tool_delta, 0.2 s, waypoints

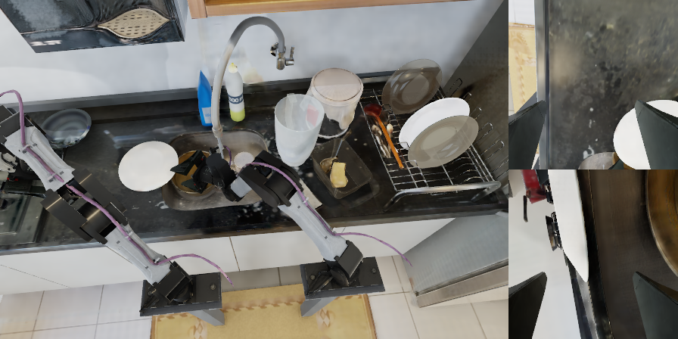R -289 906 533, -87 25 43, 22 97 -10, 84. L -579 709 393, -47 88 -10, -17 2 98, 86. Camera 1087, -2 85 52, 100 3 0

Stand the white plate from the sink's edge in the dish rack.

R500507513498500500501 L500500500500499501501
